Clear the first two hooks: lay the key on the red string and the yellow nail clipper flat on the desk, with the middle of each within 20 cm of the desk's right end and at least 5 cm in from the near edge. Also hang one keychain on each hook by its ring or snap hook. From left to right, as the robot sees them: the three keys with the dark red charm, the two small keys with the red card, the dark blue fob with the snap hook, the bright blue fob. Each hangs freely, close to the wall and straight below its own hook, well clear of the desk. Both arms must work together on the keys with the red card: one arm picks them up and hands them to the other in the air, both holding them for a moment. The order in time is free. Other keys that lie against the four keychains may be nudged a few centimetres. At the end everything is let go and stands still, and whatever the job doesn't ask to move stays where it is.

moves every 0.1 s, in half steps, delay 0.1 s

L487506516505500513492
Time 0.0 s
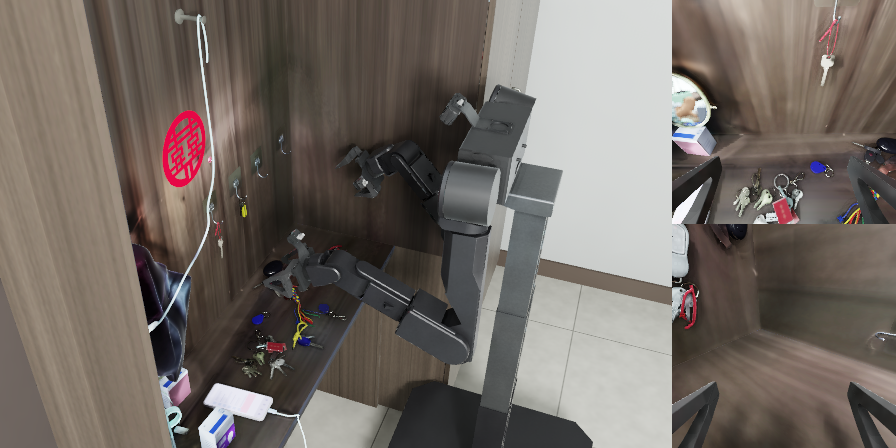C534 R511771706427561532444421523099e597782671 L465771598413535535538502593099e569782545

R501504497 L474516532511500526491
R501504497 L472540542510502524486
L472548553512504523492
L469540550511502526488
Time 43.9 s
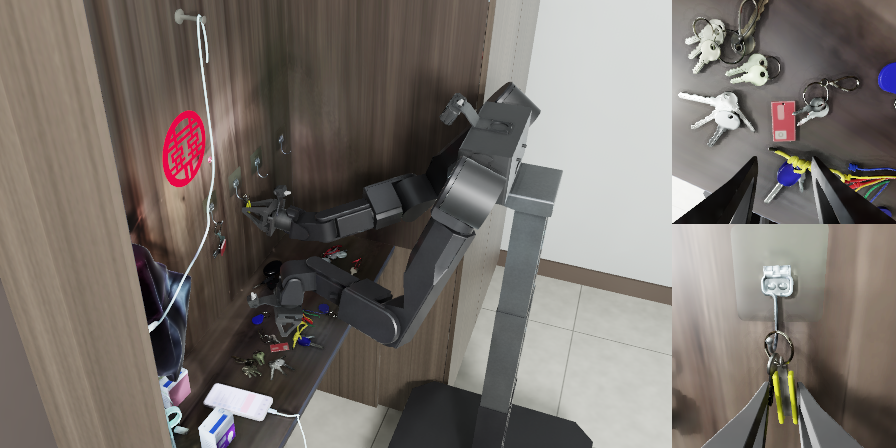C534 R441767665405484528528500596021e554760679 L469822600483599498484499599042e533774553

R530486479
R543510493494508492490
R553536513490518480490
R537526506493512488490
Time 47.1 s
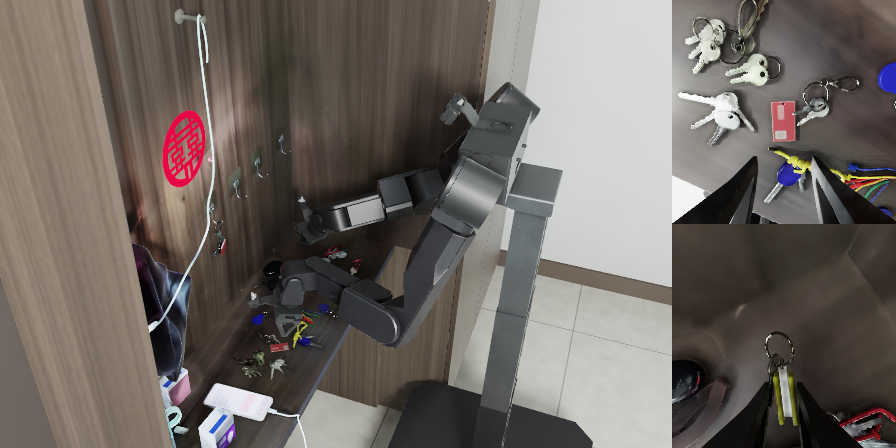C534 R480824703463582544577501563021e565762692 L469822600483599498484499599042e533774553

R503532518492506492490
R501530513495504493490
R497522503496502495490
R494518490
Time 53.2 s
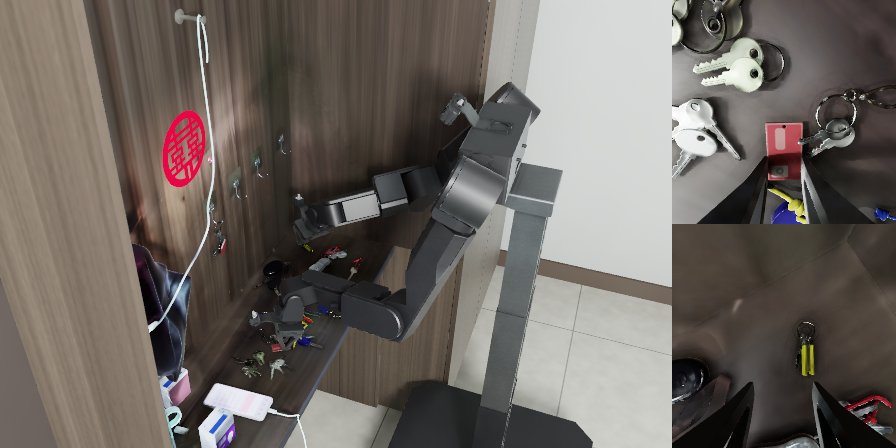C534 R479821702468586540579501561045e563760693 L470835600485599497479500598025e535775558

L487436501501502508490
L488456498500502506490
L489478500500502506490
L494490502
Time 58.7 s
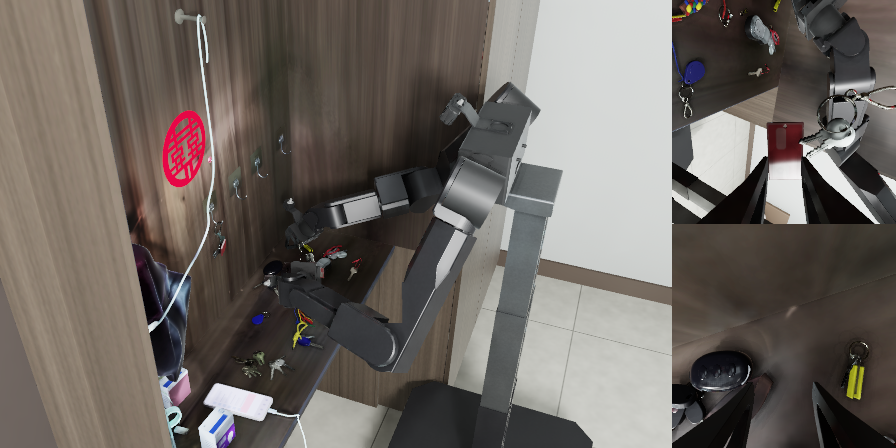C534 R469821695449581529561510578045e564761692 L493789619535538586497409541025e528759520

R471512462494472516500e508508494
R472510459494472518500e508510494
R475508454492472518500e508510494
R478504446489472522500e510510492
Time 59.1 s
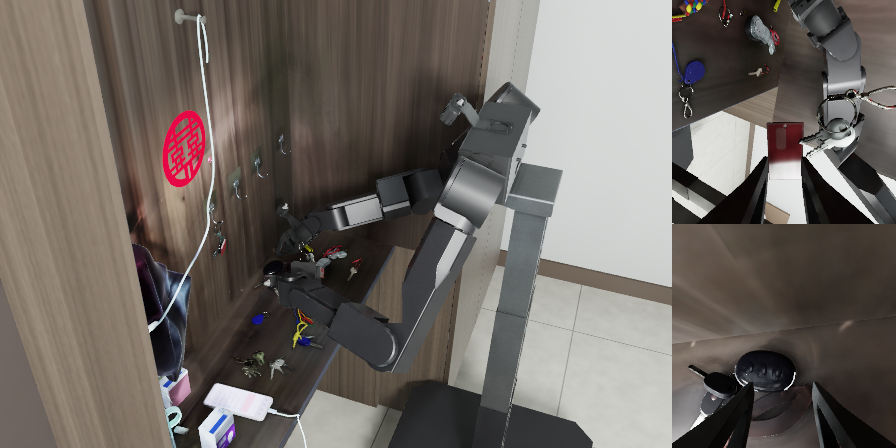C534 R462821686434574513540521589045e565762692 L493789619535538586497409541025e528759520

R483500442488470522500e510510492
R489498437486470523500e510510494
R493494436486470523500e510510492
R498488434483470522500e510510492
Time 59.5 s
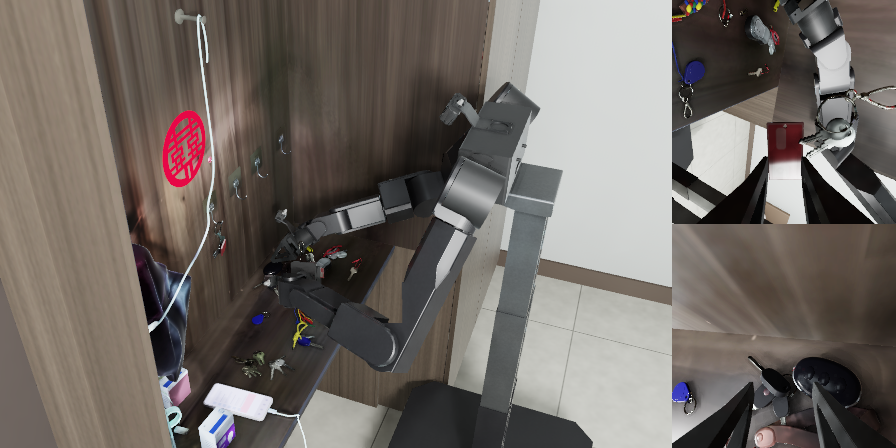C534 R458818673421560489512533594045e568764691 L493789619535538586497409541025e528759520

R504484436481472523500e509510490
R511480433478472526500e510510492
R518478434478472524500e509510490
R528476437477472523500e511510489
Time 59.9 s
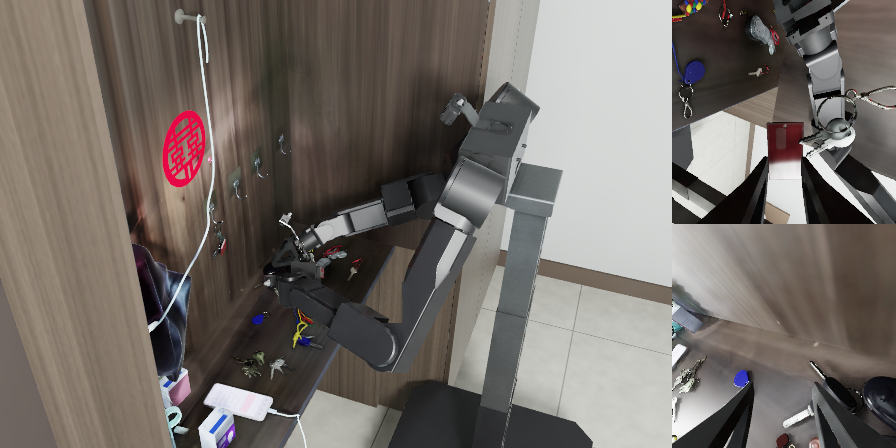C534 R459812658416540462482545588045e570766691 L493789619535538586497409541025e528759520

R529470440475474523500e511510489
R535466442474476521500e509510490
R538466450473478520500e508510488
R544464449472476520500e508510488
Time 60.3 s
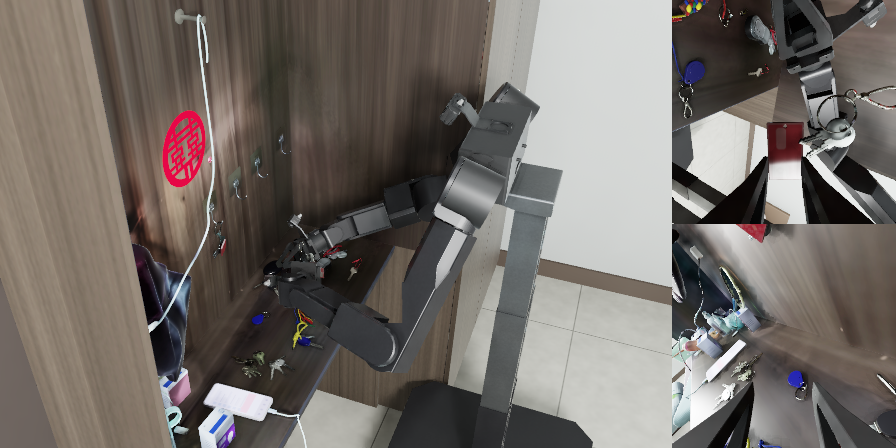C534 R466804646422517440455552573045e572767690 L493789619535538586497409541025e528759520

R542464461471480519500e506508489
R544466465475480517500e504508488
R545466468474482515500e505508487
R541468474475484513500e505508487
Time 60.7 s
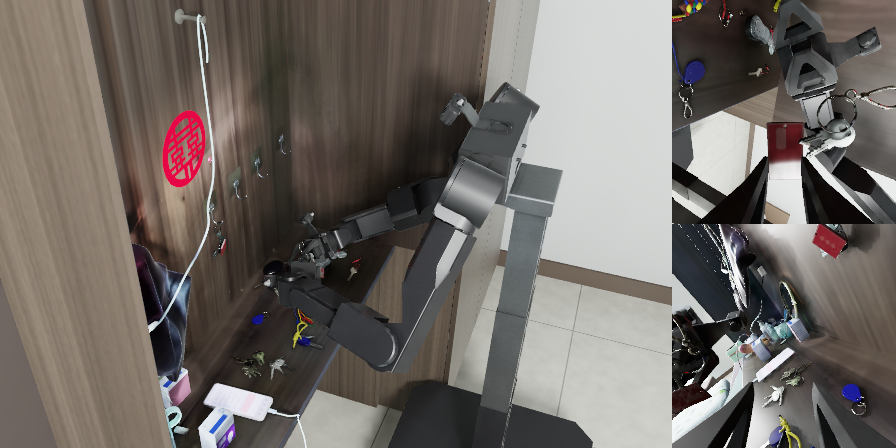C534 R476795639433494426436555553045e574769689 L493789619535538586497409541025e528759520

R541470479475484513500e504508488
R534470484477488512500e502506488
R529478486480490508500e502506488
R529480486483490507500e502506490
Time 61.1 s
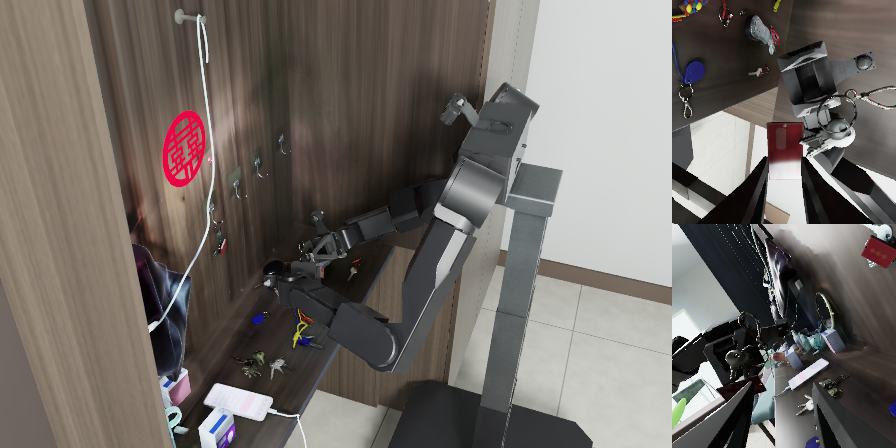C534 R485788636444476421425555537045e575769689 L493789619535538586497409541025e528759520

R522488491486494504500e502506490
R516490491488496503500e501504491
R507492495490498502500e499502492
R498496496e497502493
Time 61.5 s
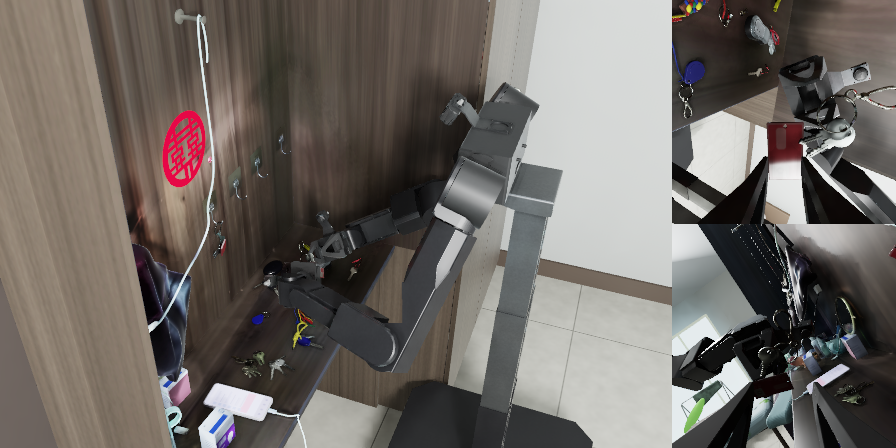C534 R490786635449468420421554529045e576770688 L493789619535538586497409541025e528759520

R494500496
R492496492
R494496492
R494494492
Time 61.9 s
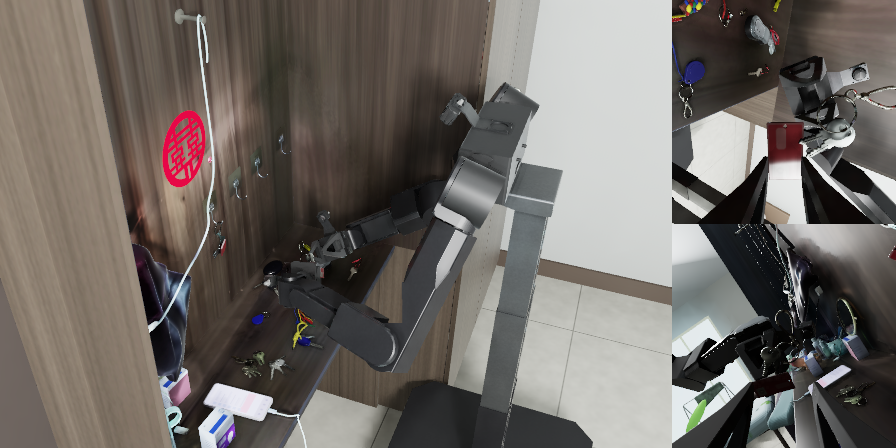C534 R490786636449468420421554528045e576770688 L493788619535538586497409541025e528759520

R495496493
R497498497
hold
hold
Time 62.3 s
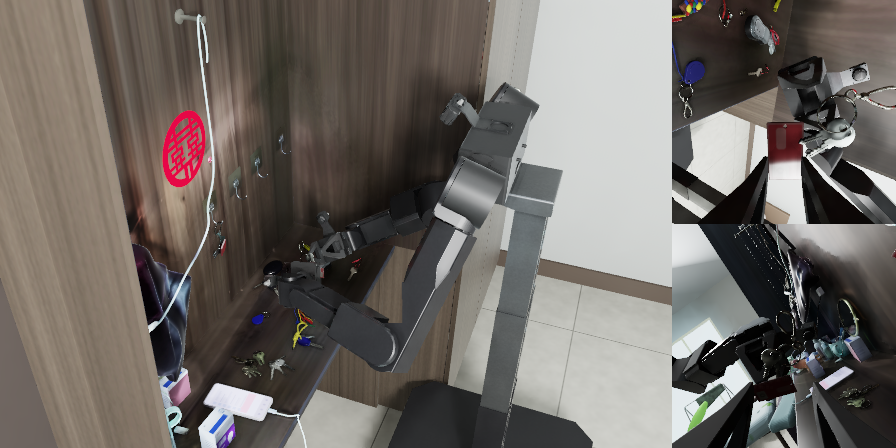C534 R490786634449467420421555528045e576770687 L493788619535538586497409541025e528759520

hold
R491492484500500500509
R484486472501500502509
R489482472499500503506
R490480472502498504505
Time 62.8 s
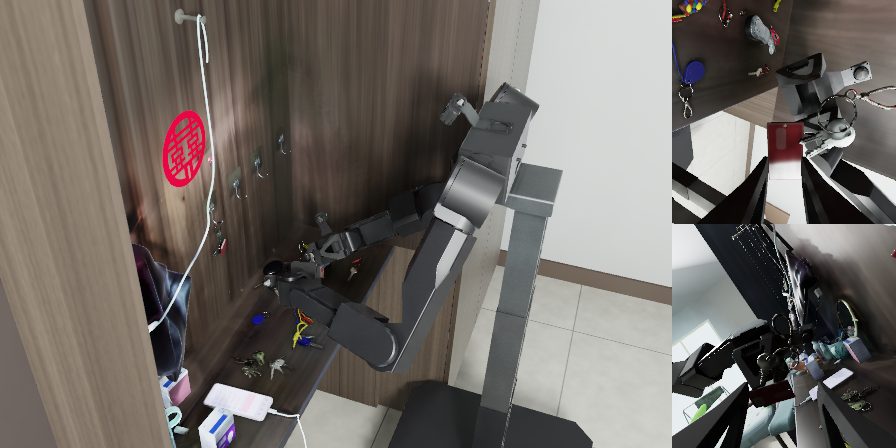C534 R488785632448467421422555528052e575771686 L493788619535538586497409541025e528759520

R492480480e491494504
R491482478e486492504
R498488479
R494486490
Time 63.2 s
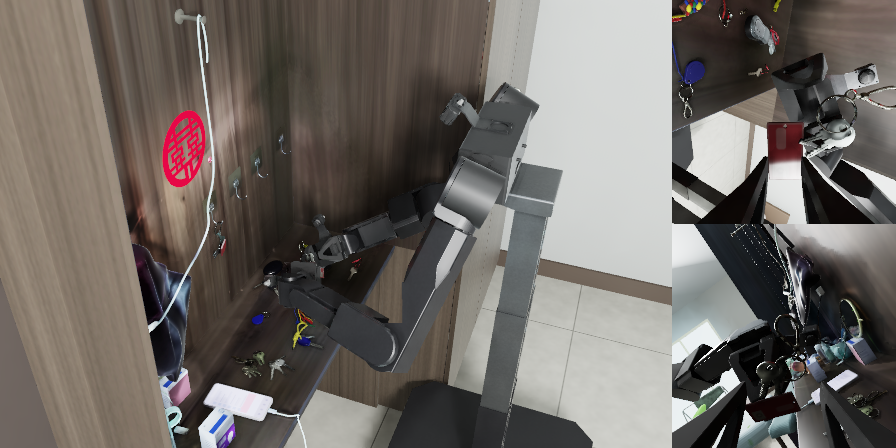C534 R487784628448467421422556528056e574771684 L493788619535538586497409541025e528759520

R491482489
R490482482
R490480480
R490482482
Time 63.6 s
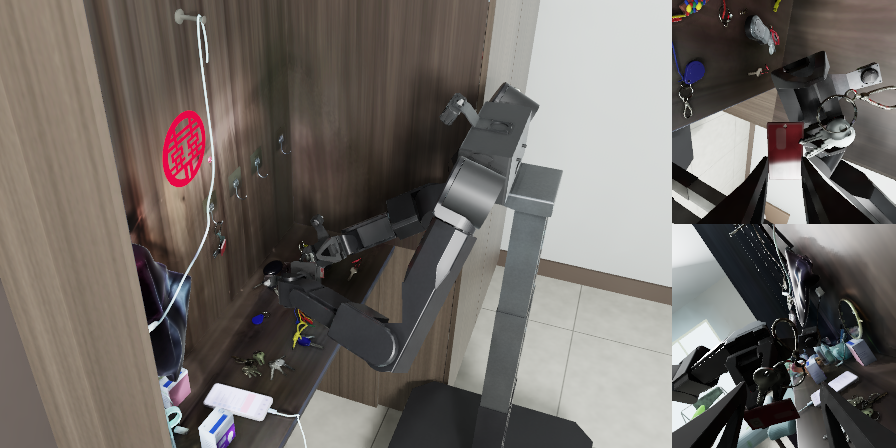C534 R485783627448467421422556528056e573770684 L493788619535538586497409541025e528759520

R494486490
R498490494e493492509
R500492496e494492511
R502494499
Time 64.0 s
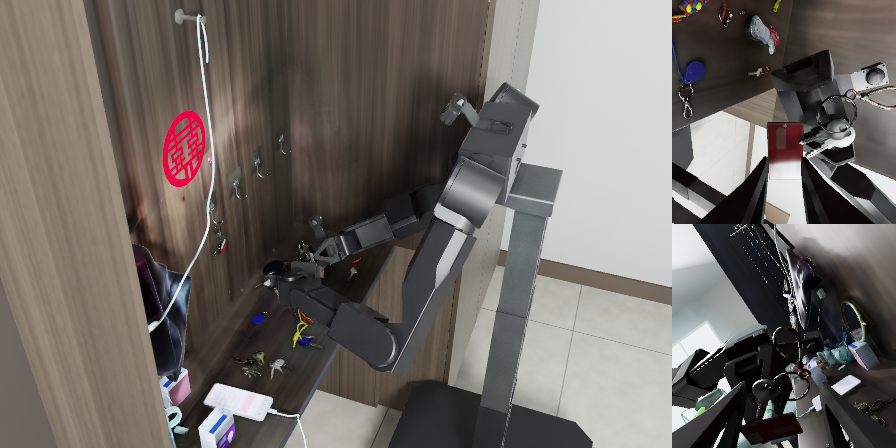C534 R484782624448466421422556528056e572770683 L493788619535538586497409541025e528759520

R500492506
R499494509
R501496508
R500498506
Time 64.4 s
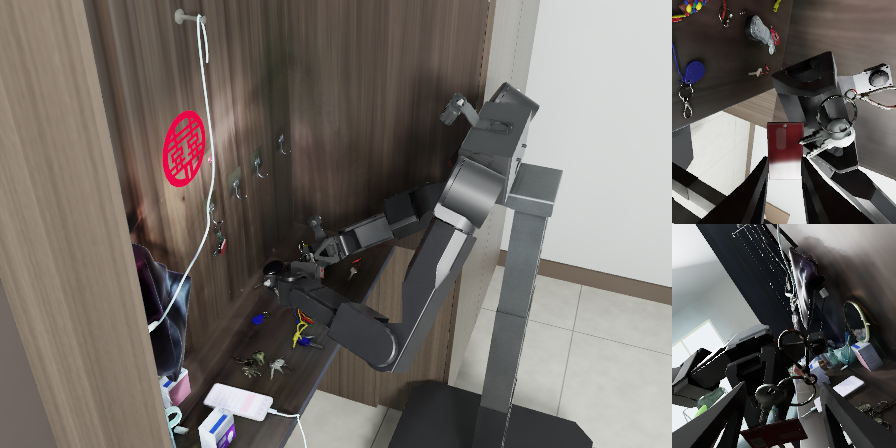C534 R484781624449466421421555527056e571770683 L493788619535538586497409541025e528759520

hold
hold
hold
hold
R500500500500500500460
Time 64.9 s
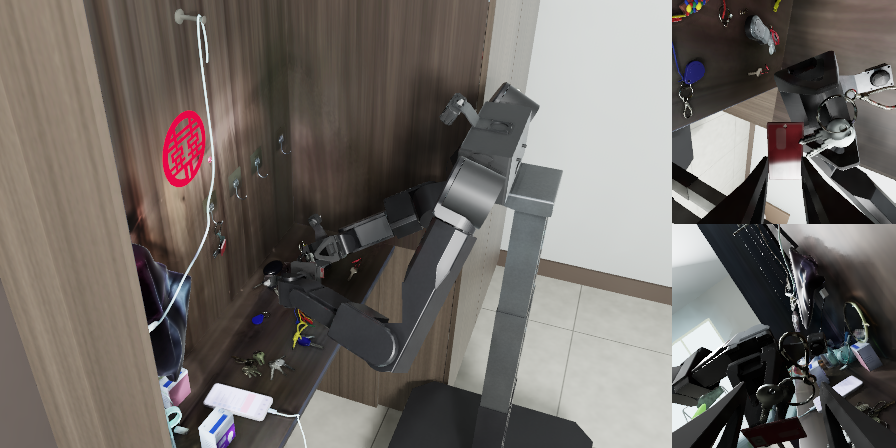C534 R484781624449467420421554527056e571769684 L493788619535538586497409541025e528759520

R500500500500500500460
R500500500500500500460
R500500500500500500460
R500500500500500500460
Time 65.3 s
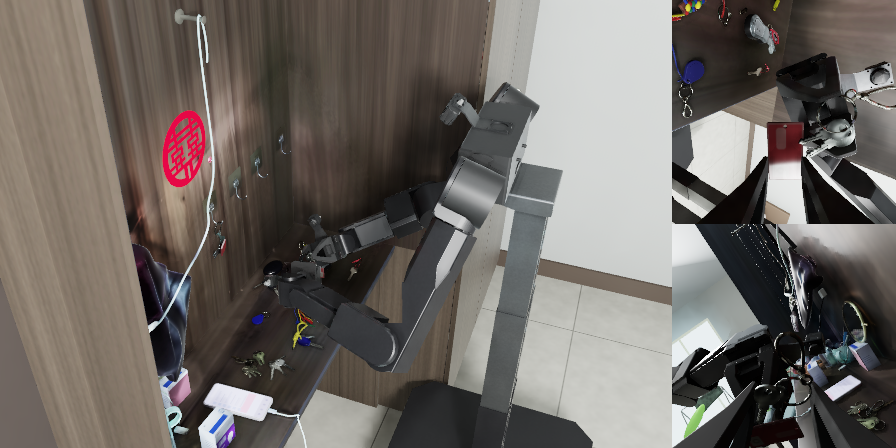C534 R484781624449467421421555528040e571769684 L493788619536538586497409541025e528759520

R500500500500500500460
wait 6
L500498500500502500521
L500500500500500500521
L498498501500500500519
L500498500500502500505
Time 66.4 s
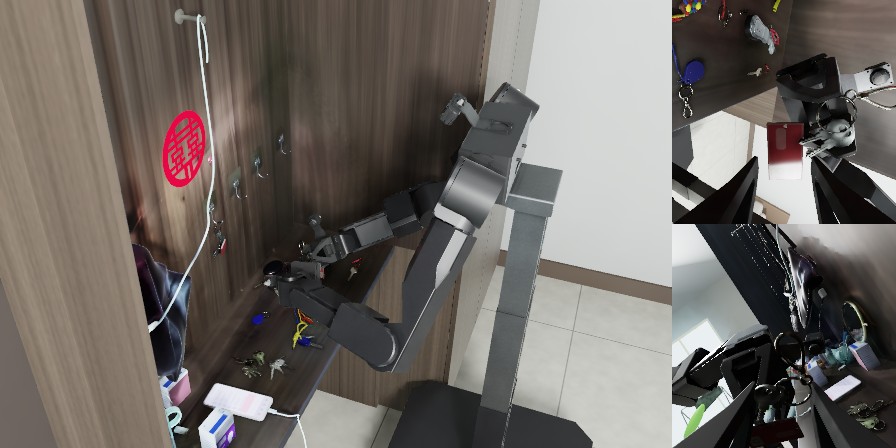C534 R484781624449467421421555528040e571769684 L493788619536538586497409541042e528759520

hold
hold
hold
L486490476498498501500
L471482451
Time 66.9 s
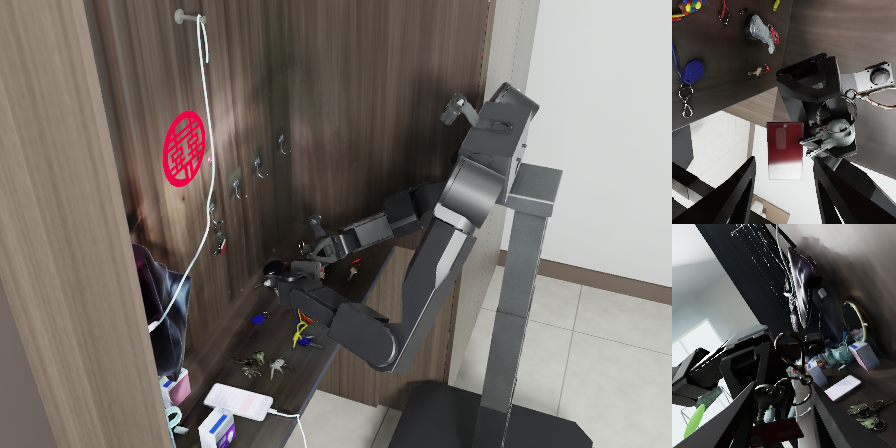C534 R484781624449467421421555528040e571769684 L493788619536537585497409541045e528759520

L467482447
L456498456484488509500
L453514470473480513500
R490496506509514501490 L454516482468482517500
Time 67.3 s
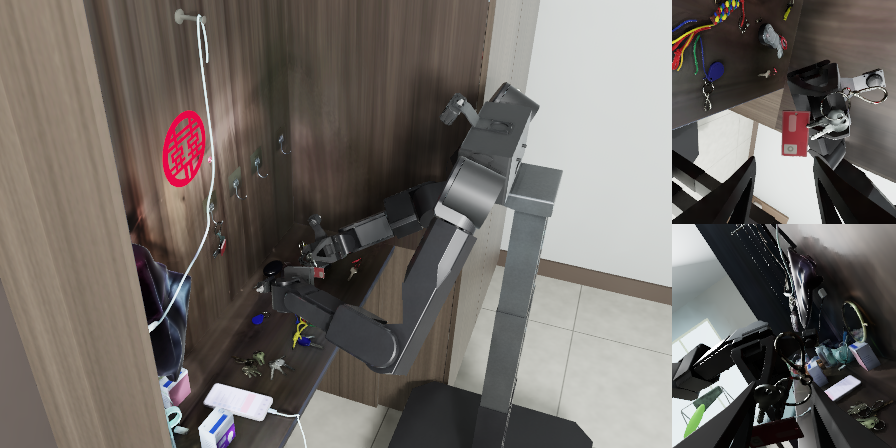C534 R484781624449467421421555528040e572770684 L487789611531544584495412548045e527755516

R482492514517528499490 L459508491471484519500e474474494
R489478515519530503490 L466512501471484519500
R496486510520530502490e558524500 L470516495468486517500
R488480512520530502490e545520494 L471514497472486516500
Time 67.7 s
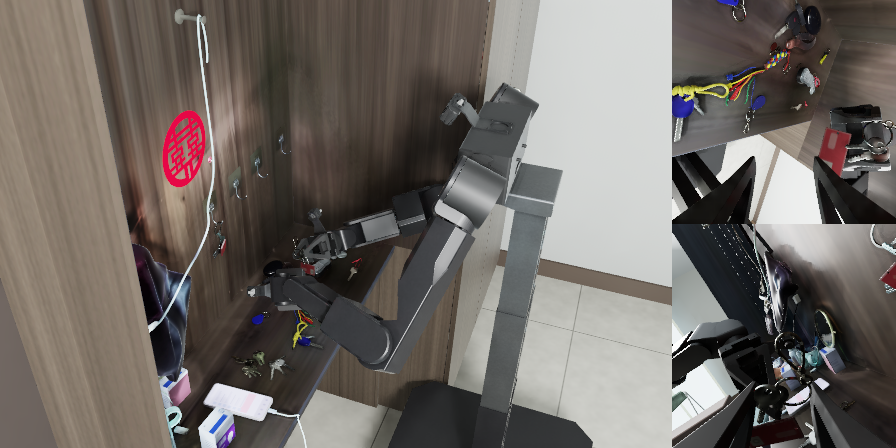C534 R479781628434477429429551549040e578772685 L479794608513565575495425566045e523752515

R488472512521528504490 L468514500472486516500
R484472513519532505490 L469516504472484516500
R487480510519532503490 L467516505470484517500
R486480508518530501490 L474514515474486515500
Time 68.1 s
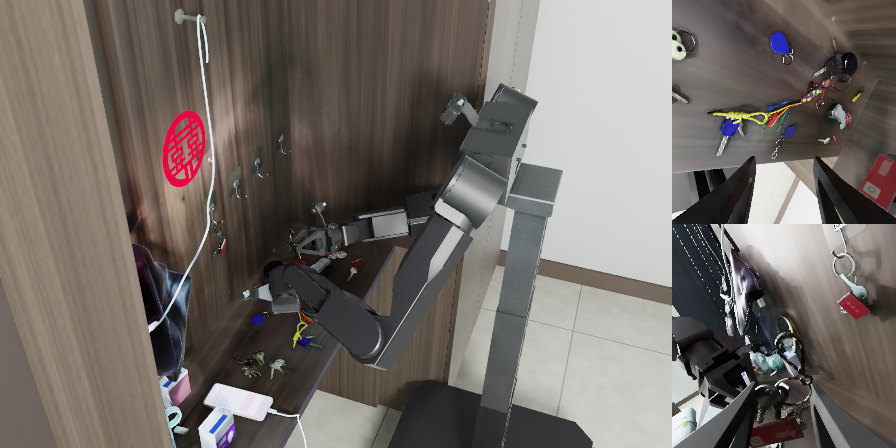C534 R474779633419489443444540573040e586776683 L471800604496582557491443581045e519751518

R482472503517530504490 L472514516474486515500
R478468505517530504490 L470516510472486516500
R479474507516530502490 L469518509471486514500
R479476513516532502490 L468522507471484514500
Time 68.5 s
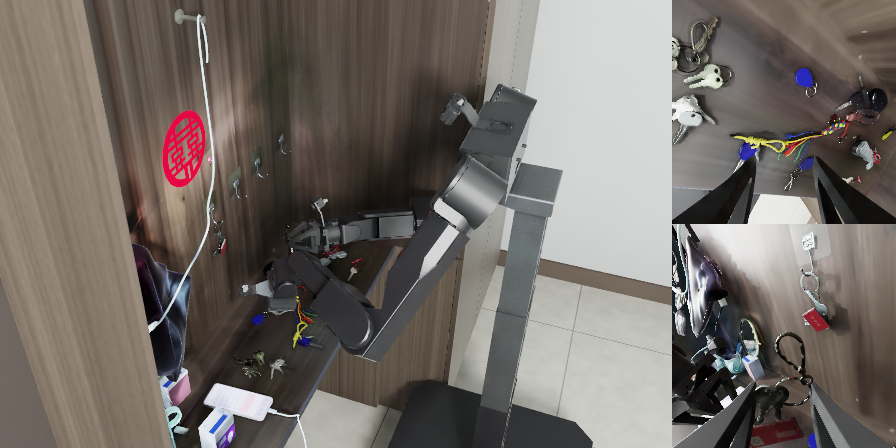C534 R470776637408496462463526589040e588778678 L465803604480591538486460590045e514752526

R478478515518532501490 L465526504470482512500
R477476518518530501490 L467528503470482512500
R476476521515530500490 L464526502469482513500
R473476529517532499490e470494486 L466526501469482513500
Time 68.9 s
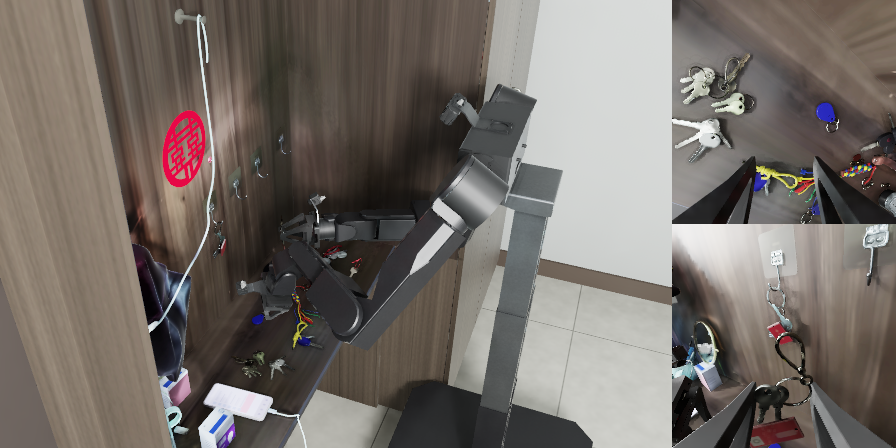C534 R465773643401500485485512598040e587779673 L458808603468594514476478595045e510753537

R470474532518532501490e463490494 L464526502469482513500
R465470532522526502490 L465528499469480513500
R462476544522530500490 L464528497469480513500
R459488537516526498490 L480520499481488506500
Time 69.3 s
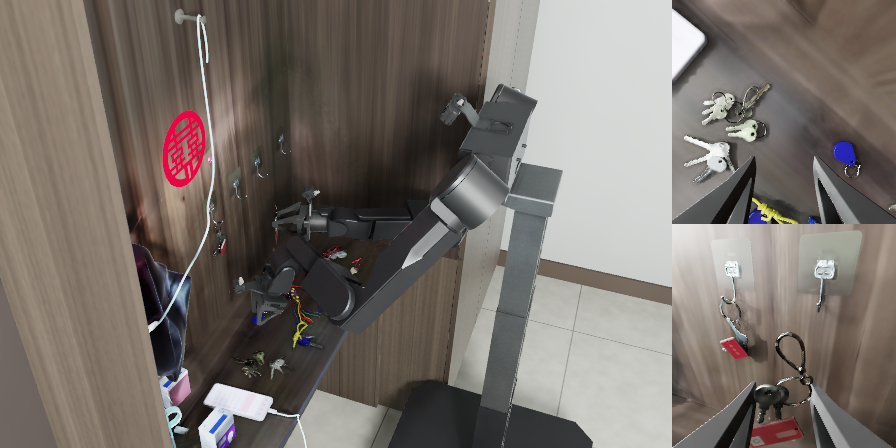C534 R461768654400500509509497600040e581777671 L451813602458590489465495593045e507754550

R460496523509516496490 L491508499494496500500
R463498522507512497490e456478508 L494498496
R473500518506510498490e464480513 L493496494
R474504504 L493496494
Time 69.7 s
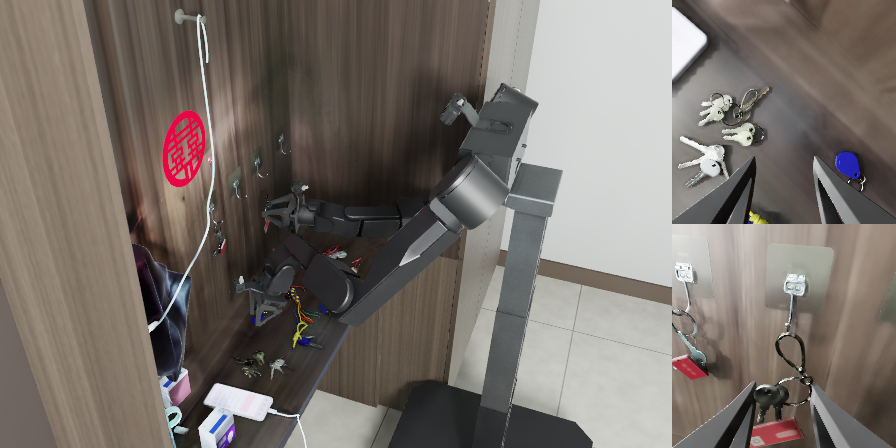C534 R454765660402499522522491597040e574774671 L451815604458589484462499593045e507755556

R478510505 L493496494e505506502
R480514510 L493496494e506506504
R482506508 L503506501
R483504505e478484514 L503504501
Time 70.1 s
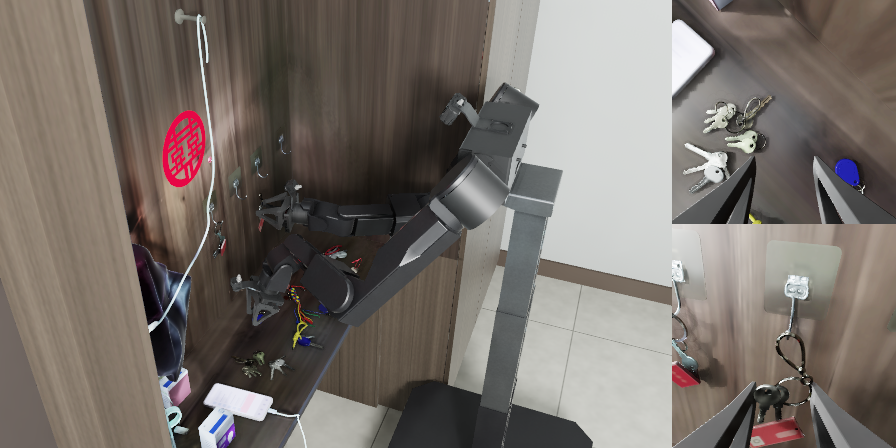C534 R450765661403500522522489597040e569771673 L449814602457588483462499592045e507755556

R483506505e476482516
R483502505
R489508509
R494514507
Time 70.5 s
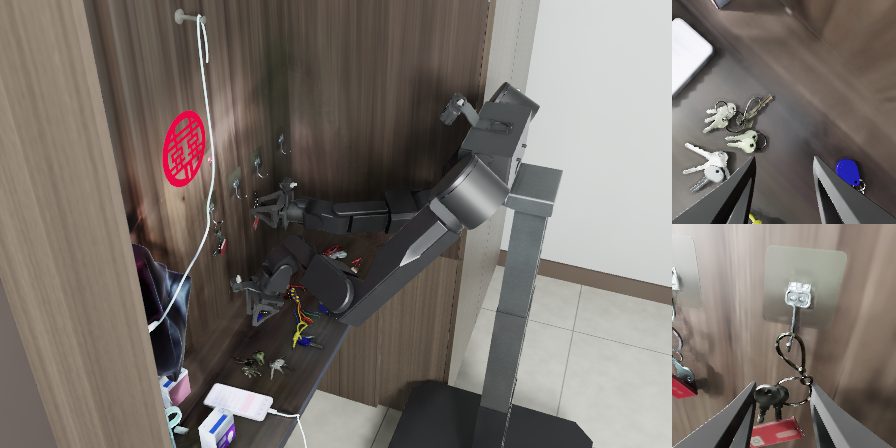C534 R447764662402499522522490597040e566769675 L449814602456588483461499592045e507755556

R498512505 L503504497
R499508503 L502502499
R500506504
R499506503
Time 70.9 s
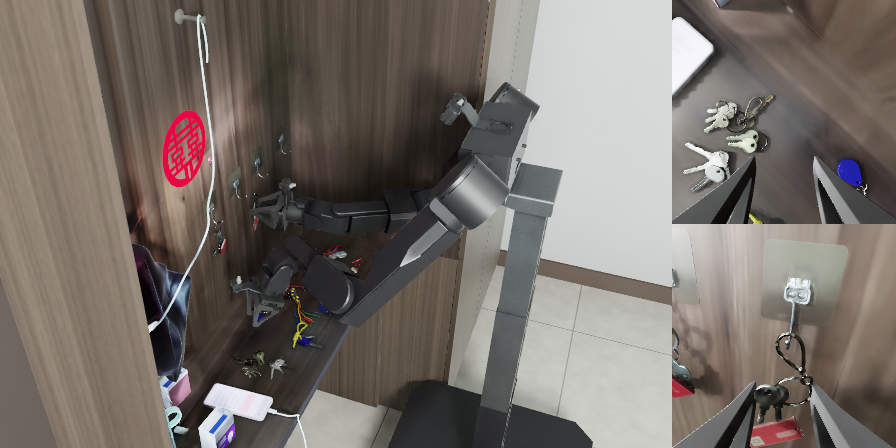C534 R447765662402500522522489597040e566769675 L449814602457588482461499592045e507755556

R500506504
R499504503
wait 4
R493500499
R488500498
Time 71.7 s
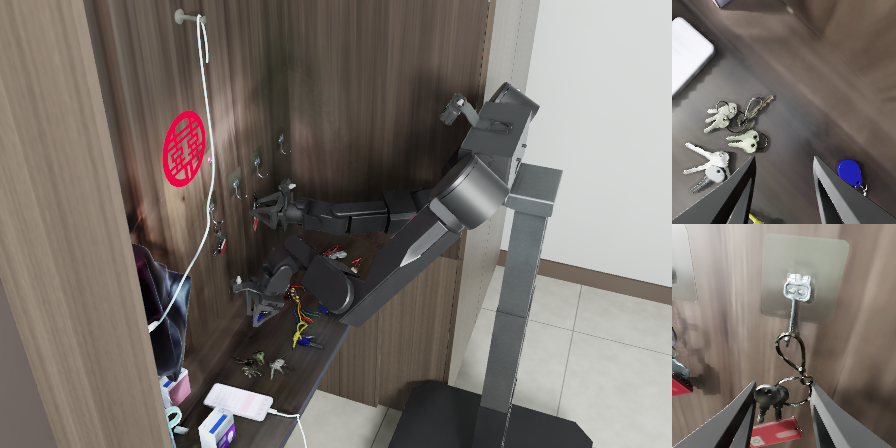C534 R447765662403500522522489597040e566769675 L449814602457588482461500592045e507755556

R488500496
R487502495
R486504493
R488502492e481486506
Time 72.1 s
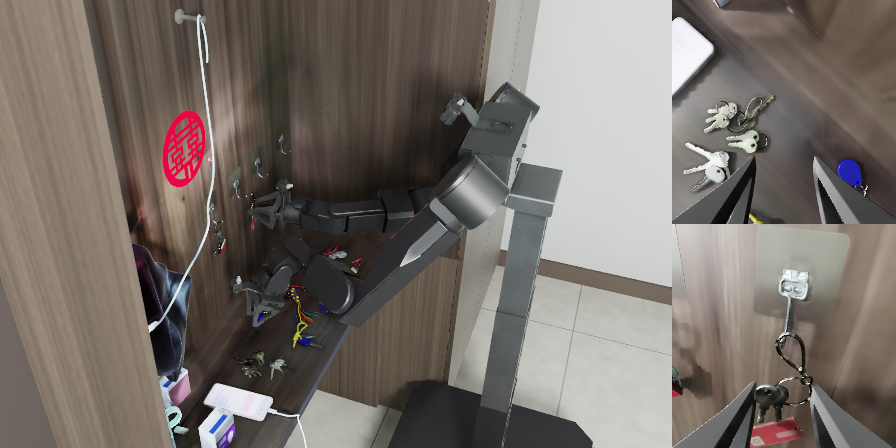C534 R445766664403500523523487597040e564768676 L449814602457588482461500592045e507755556

R493496488e484488504
R496492484
R500498496
hold
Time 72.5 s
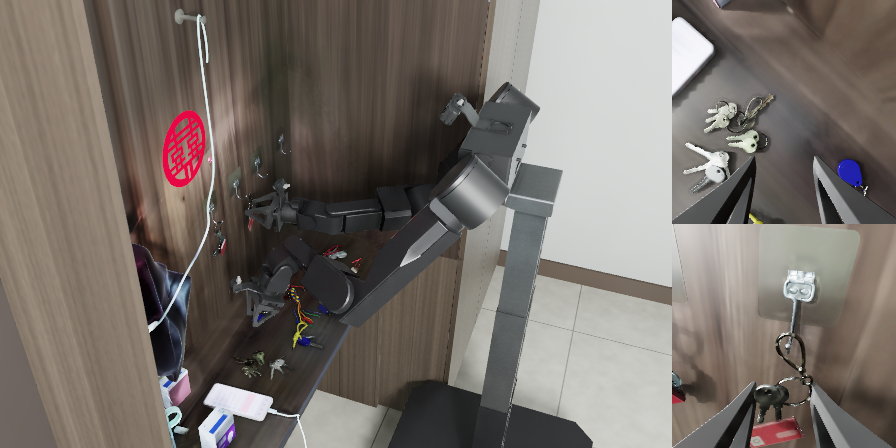C534 R443766663403501523522490597040e562766676 L449814602457588482461500592045e507755556

R503502497
R503502497
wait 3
R497500499
R496502500
R494504500
R490508502
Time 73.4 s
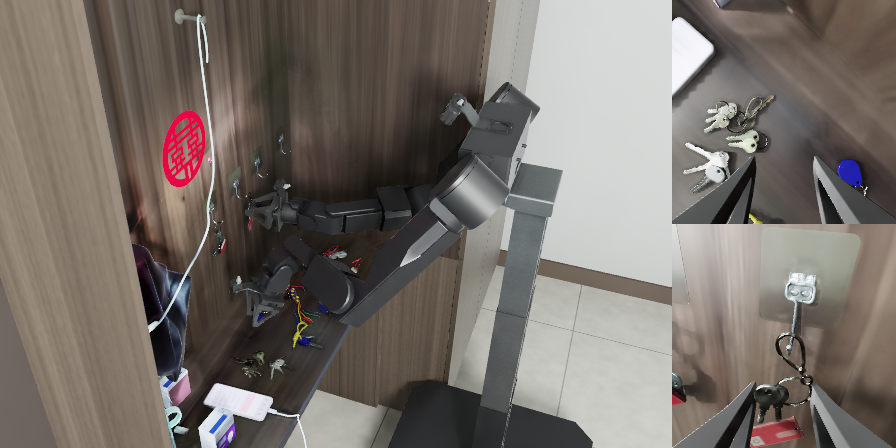C534 R443766663403500522522489597040e562766676 L449814602457588482461500592045e507755556

R488506503
R486502504
R486504502e479482507
R485508500e477482507
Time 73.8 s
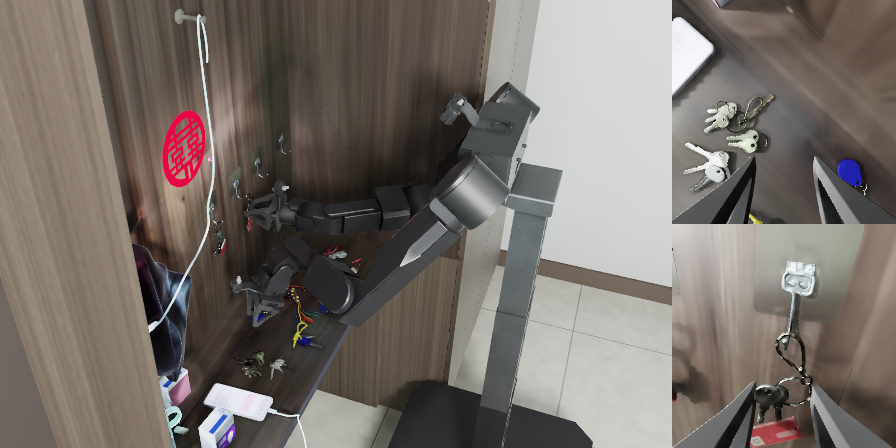C534 R442768664403500523523489597040e561765677 L449814602457588482461500592045e507755556

R484506498
R487514510
R488518507
R489514505
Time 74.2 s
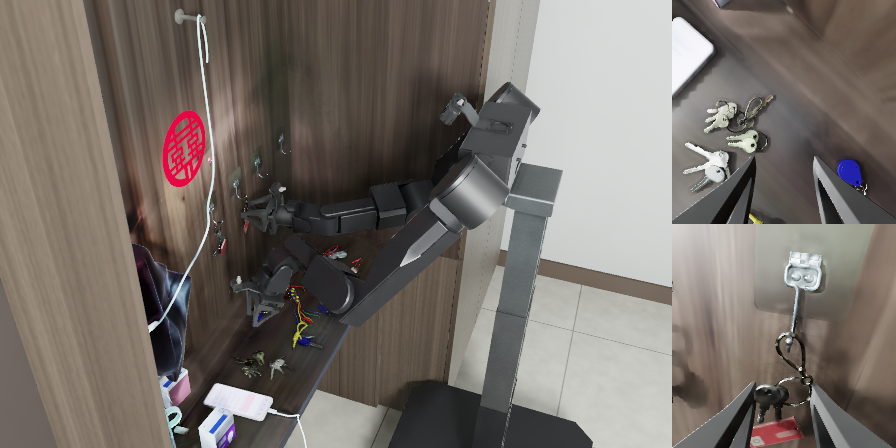C534 R440769664403499523522488597040e558763677 L449814602457588482461500592045e507755556

R492506501
R494504496e489492500
R495502493e489492500
R496500495
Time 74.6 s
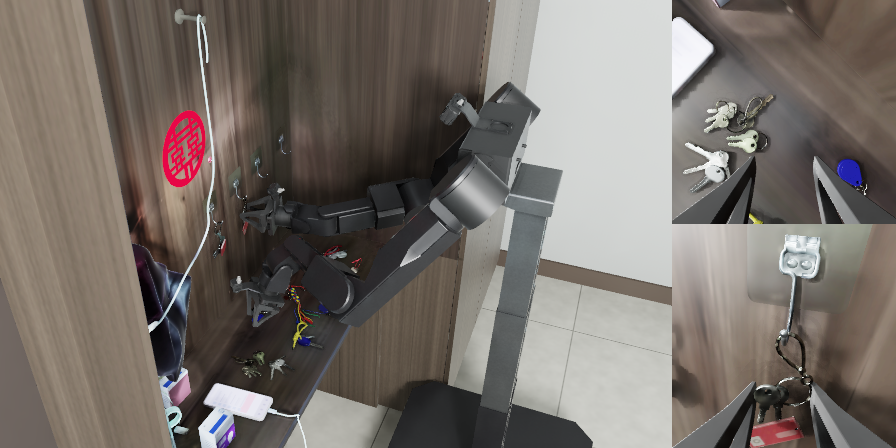C534 R439770665402500522522489597040e557763678 L449814602457588482461500592045e507755556

hold
hold
hold
hold
hold
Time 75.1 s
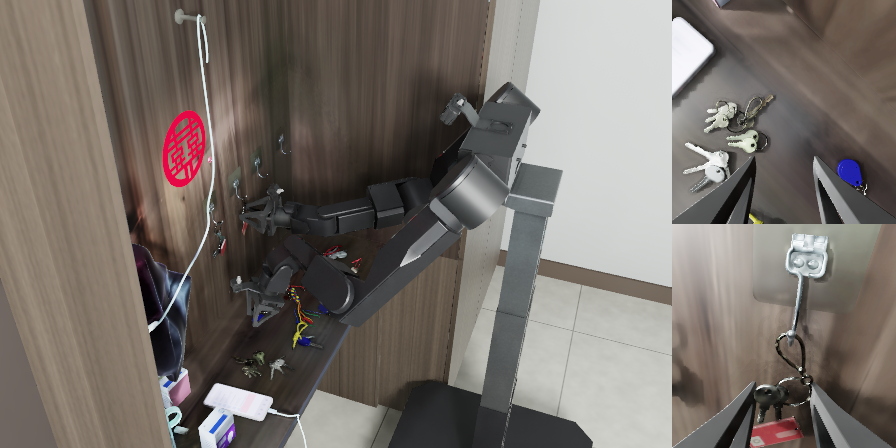C534 R439770664402500522522489597040e557762678 L449814602457588482461500592045e507755556

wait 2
R499500498500502500518
R499500498500502500518
R498500496500500500517
R500500494
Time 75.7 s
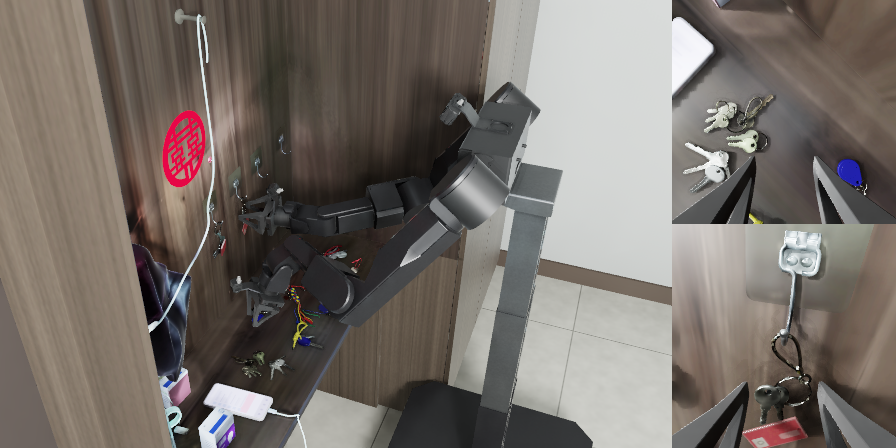C534 R439771665403501523523489597054e557762678 L449814602457588482461500592045e507755556

R500498494
R500500494
R500500496
R523502493
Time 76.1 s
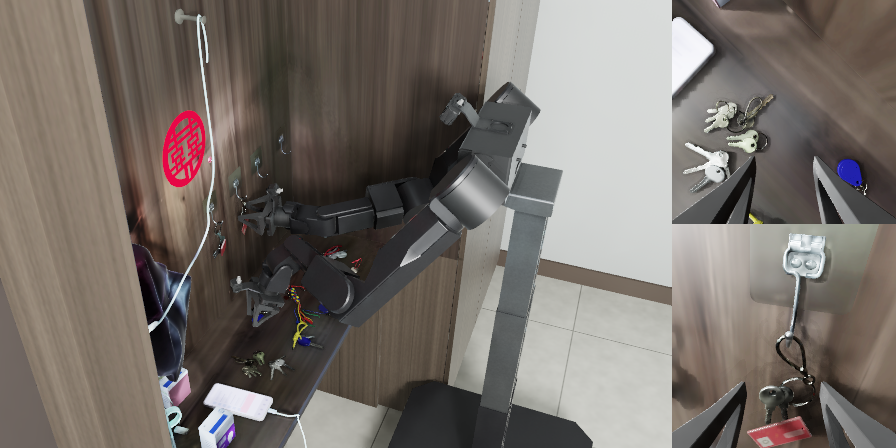C534 R439770664403500523523489597056e557762678 L449814602457588482461500592045e507755556

R547502487
R569496478
R584514483
R577512492
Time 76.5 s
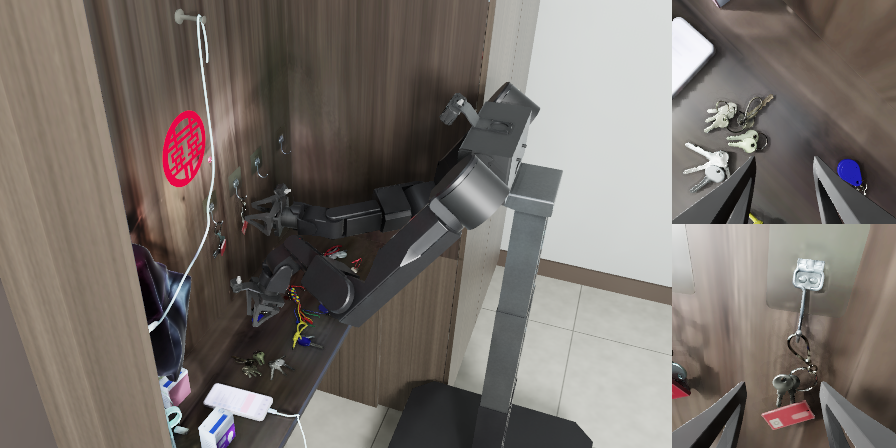C534 R446769661403500523523489597056e562766678 L449814602457588482461500592045e507755556

R570500512499508503500
R569492530498516505500
R570496538497518503500
R565504551496520502500
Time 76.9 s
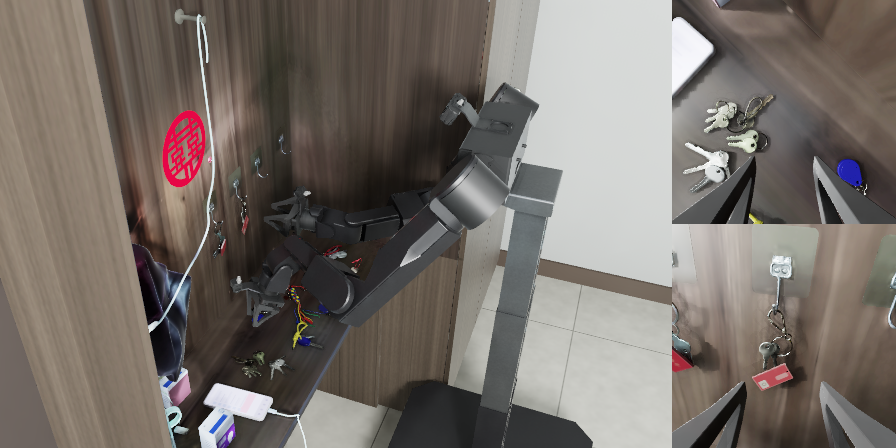C534 R459770663405499530530491595056e572771679 L449814602457588482461500592045e507755556

R558500562495524504500 Le509510505
R554496568495526504500 Le509510505
R556496568497526503500e536510513 L510510502
R558498567497526503500e536510513 L507508497
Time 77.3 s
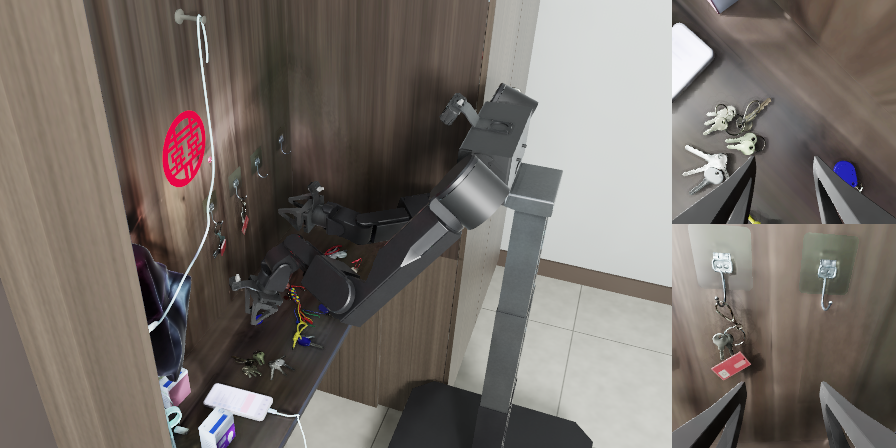C534 R469770673411499546546495589056e579775679 L448813602456588483461499592045e508756556

R551498561496522502500 L503504497
R537500541498514501500
R532498535499512503500
R533500538499512503500
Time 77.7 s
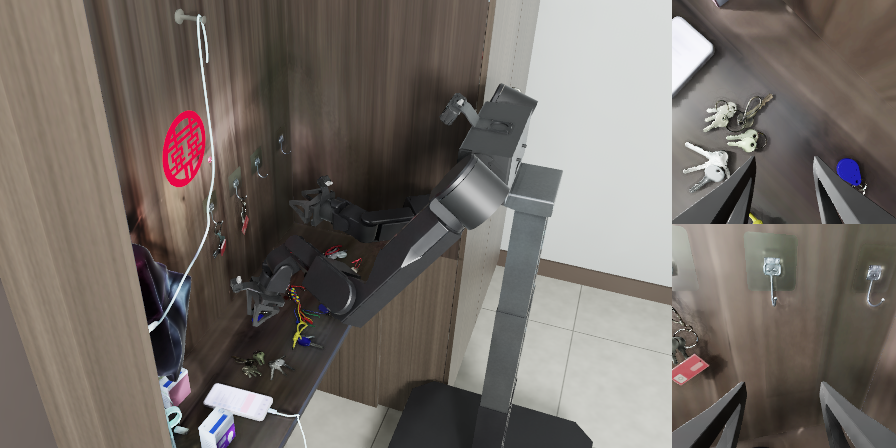C534 R476770682418499557557498582056e583776679 L449814602457588482461499592045e508756556

R533500538498512501500
R528500532500510500500
R524498527501510502500
R521500524500508500500 Le509510505
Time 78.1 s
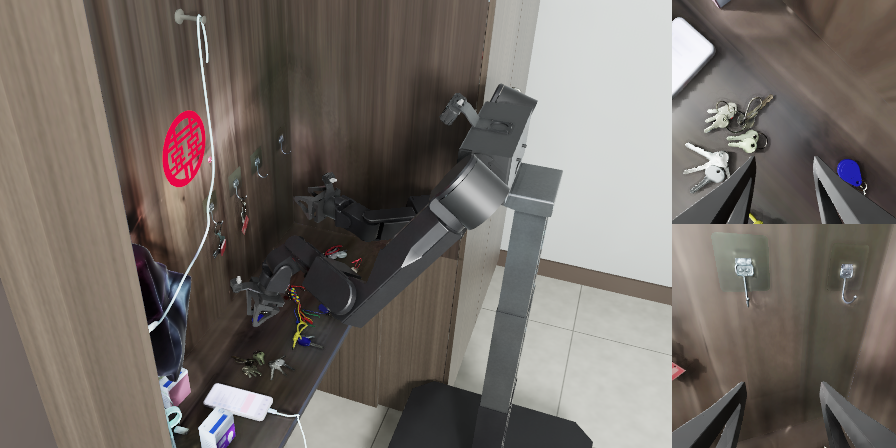C534 R480769687422499563563500578056e585777679 L449814602457588482461499592045e508757556

R522502521500506500500 Le509510505
R519498520500506500500 L505506502
R523500523500508500500
R520498522501506502500 L497498497
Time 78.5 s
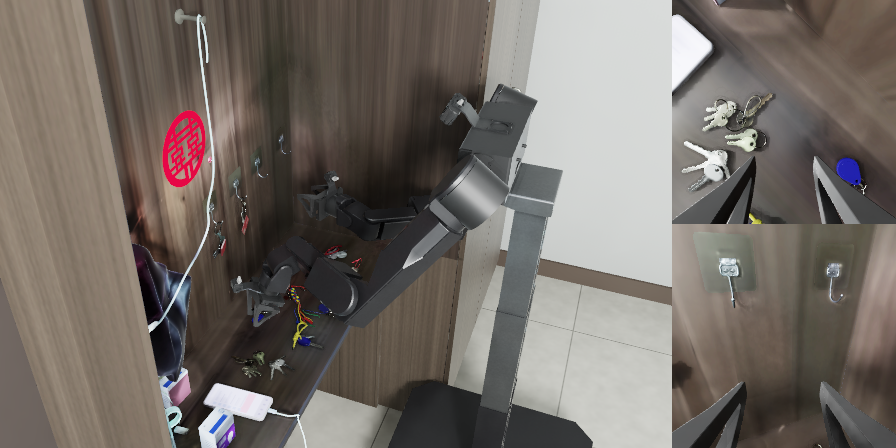C534 R482769689425500566566501575056e585777679 L449815602457589483461499592045e509758557

R516500517 L497496497
R514502512 L497498497
R512500512
R511502511
